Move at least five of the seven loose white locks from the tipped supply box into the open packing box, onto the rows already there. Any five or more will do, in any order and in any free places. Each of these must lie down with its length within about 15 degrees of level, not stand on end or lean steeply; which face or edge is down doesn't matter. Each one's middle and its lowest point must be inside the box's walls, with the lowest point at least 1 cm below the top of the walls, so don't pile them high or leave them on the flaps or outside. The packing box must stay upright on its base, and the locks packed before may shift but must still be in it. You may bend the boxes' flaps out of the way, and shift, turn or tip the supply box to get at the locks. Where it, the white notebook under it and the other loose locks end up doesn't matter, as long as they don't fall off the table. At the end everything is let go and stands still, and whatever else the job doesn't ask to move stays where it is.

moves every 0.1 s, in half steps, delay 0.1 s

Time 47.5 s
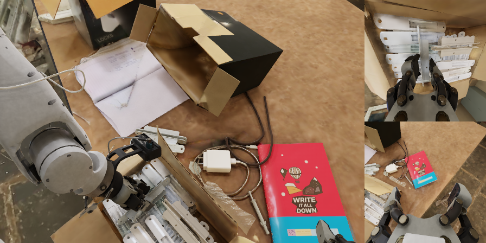C553 R563614282532557575592498462121e511628184 L476661312548588503562469428021e405547346

hold
hold
hold
L500502500502500499514
L500502500502500499511
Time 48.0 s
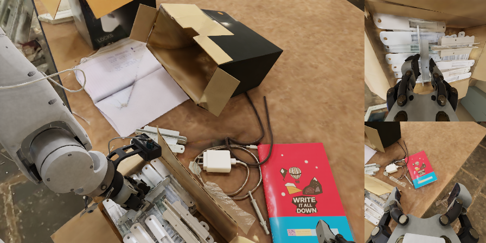C553 R563614282532557575592498462121e511628184 L476661312548588503562469428021e405547346

L500502500500500500509
hold
hold
hold
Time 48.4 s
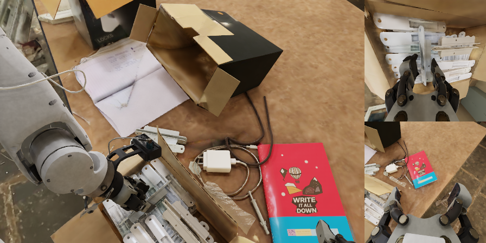C553 R563614282532557575592498462121e511628184 L476661312548588503562469428030e404546346

L486474498
L473450498
L461436528502502499500
L455436559502504499500
L460454575503504498500e400464505
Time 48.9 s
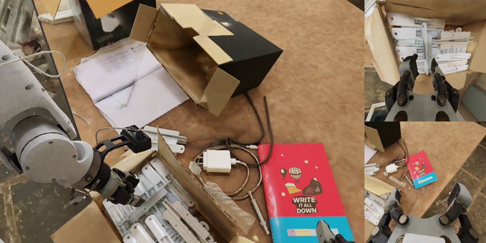C553 R563614282532557575592498462121e511628184 L469652314547588502561469427030e396540347

L469470573e414480504
L471480569502502499500
L480484549
L483484552503500500500
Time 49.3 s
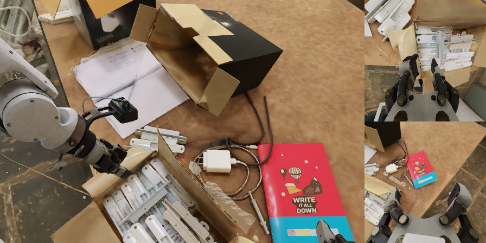C553 R563614282532557575592498462121e511628184 L463647327548588502559470425030e380534347

L476482557500504500500
L474478574502504499500e437494494
L481484553e455502498
L493488552504506499500
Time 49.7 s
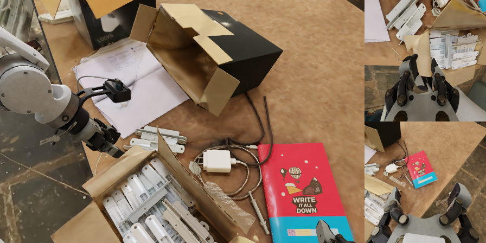C553 R563614282532557575592498462121e511628184 L457644339547588501557471423030e372532345

L496490562506514501500
L496488582507514499500
L498492555504508499500
L511500550506512501500
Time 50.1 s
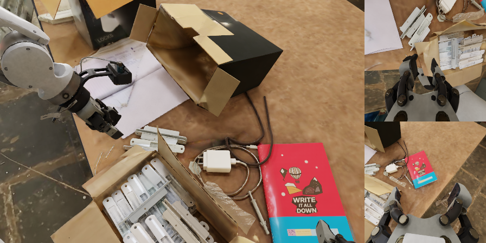C553 R563614282532557575592498462121e511628184 L457642349547588500549474417030e370532345

L525504557508524501500
L523504558510522503500e526518513
L528512554511524504500e532524515
L538516551511532501500
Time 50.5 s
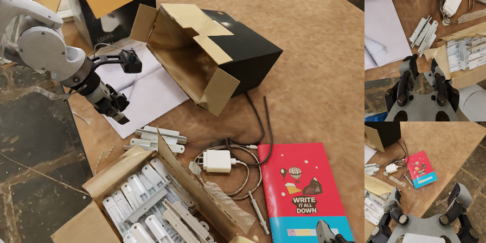C553 R563614282532557575592498462121e511628184 L461643361545589497534480408030e376534347

L539526546512534503500
L535532534512534503500
L529538518512536503500
L529542510512536503500
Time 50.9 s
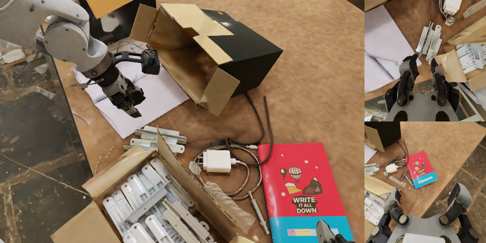C553 R563614282532557575592498462121e511628184 L468649368542590494510489401030e386539349

L527546502511536504500
L526546497512536503500e541540506
L523546494510530503500e533540507
L522542493507522502500
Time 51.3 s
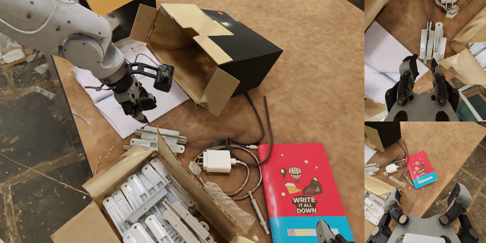C553 R563614282532557575592498462121e511628184 L473658368538592492485497401030e395546349

L519534495506518501500
L513524494503514500500
L510520497501506502500
L510518497
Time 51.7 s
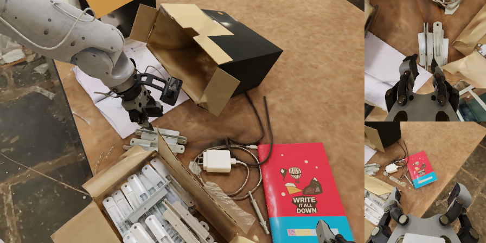C553 R563614282532557575592498462121e511628184 L476663368537593491477500403030e399550350

L508516497
L506514498
L506512498
L508512497
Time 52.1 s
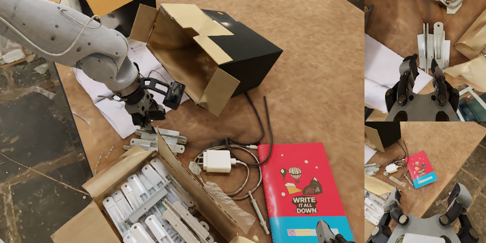C553 R563614282532557575592498462121e511628184 L477666368536593491476500403030e402553349

L506514498
L505508496e497512505
L502504499e494508505
hold
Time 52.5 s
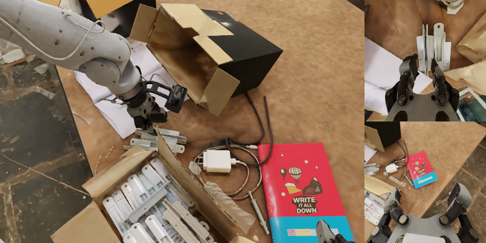C553 R563614282532557575592498462121e511628184 L478668367536593491476500403030e402554350

hold
hold
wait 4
L502502503500500500524
L505506506500500500524
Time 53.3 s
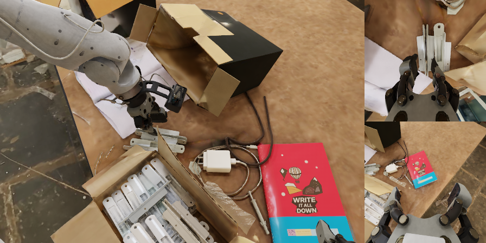C553 R563614282532557575592498462121e511628184 L478668367536593491476500403034e402555350

L506506508500500500516
L508506504
L508508507
L507508505
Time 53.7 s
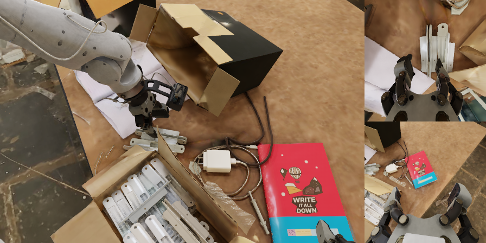C553 R563614282532557575592498462121e511628184 L479669369537593491477500403054e403556350

L507508505
L508508504500498500500
L508508504
L504510502
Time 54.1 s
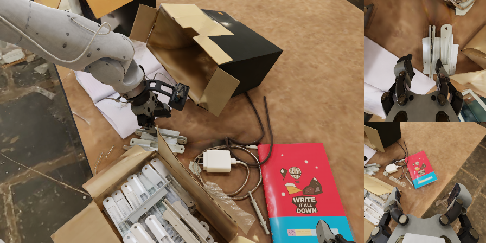C553 R563614282532557575592498462121e511628184 L480671371537593492478500403054e404559350

L503512500
L502514499
L503514498
L502514496
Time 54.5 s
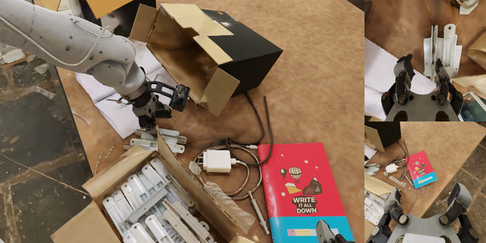C553 R563614282532557575592498462121e511628184 L480673371537593492478500402054e405560349

L500500500
L500500500
hold
hold
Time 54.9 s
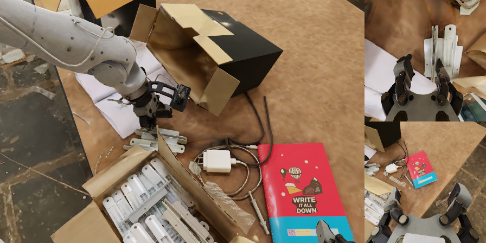C553 R563614282532557575592498462121e511628184 L481673372537593492478500403055e405561349

L501504502
L503506508
L503506513
L502506516
